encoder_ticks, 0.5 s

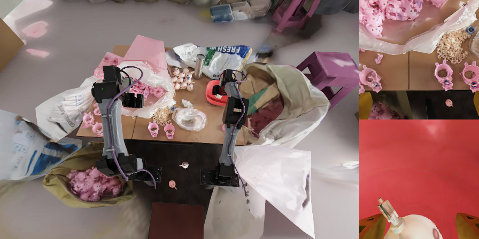R joints -4 142 118 -39 -2 -4, 584 -249 439, 46 0 -89, 0 -100 0, 62. L joints 13 77 98 -84 5 12, 271 264 717, 47 2 -88, 1 -100 -1, 93. Camera -156 12 1336, 49 1 -87, 6 -100 2
2007,3658,3393,1599,2030,2008,62,2200,2919,3159,1096,2108,2180,93

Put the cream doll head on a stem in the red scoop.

2013,3615,3423,1518,2032,2011,63,2200,2919,3159,1096,2108,2180,93
